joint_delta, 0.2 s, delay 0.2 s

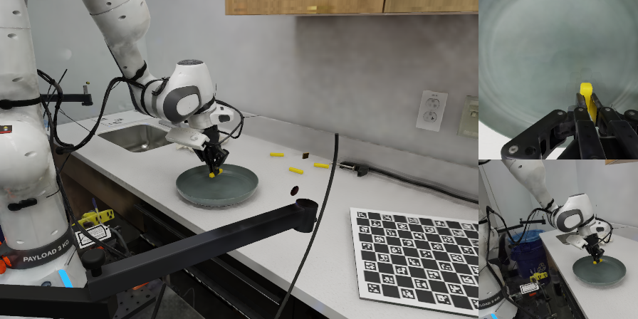R joints -14 4 16 -148 1 166 -5, 503 23 52, 23 3 -97, -11 99 0, 11. Camera -133 -690 484, 67 64 -38, 69 -72 0

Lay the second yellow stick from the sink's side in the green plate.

R506505492453471555528489
